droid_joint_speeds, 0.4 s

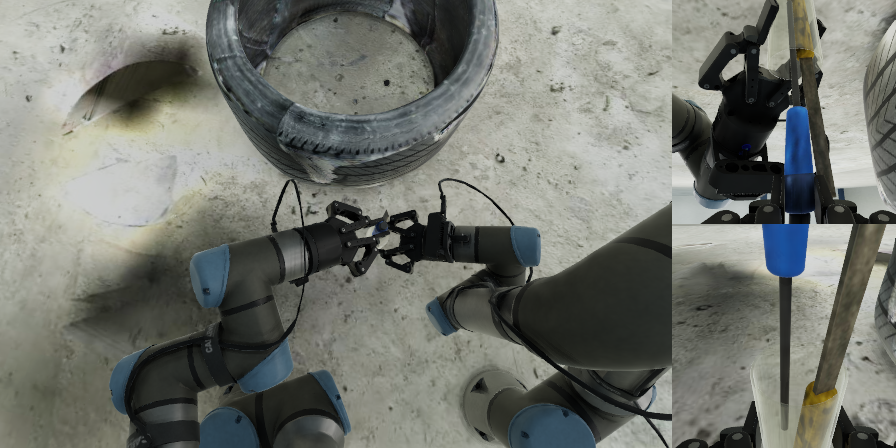R joints -61 -124 -145 49 136 -30, 370 -1 84, 14 90 -42, 99 -15 0, 46. L joints -72 -62 -144 -58 30 -96, 363 8 240, 32 -79 -52, 93 36 2, 21. Camera 237 88 852, 22 0 -98, -1 -100 0

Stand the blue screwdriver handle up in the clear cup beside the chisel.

[0.00, 0.00, 0.00, 0.00, 0.00, 0.00, 0.92, 0.00, -0.26, -0.20, 0.47, 0.00, 0.00, 1.00]
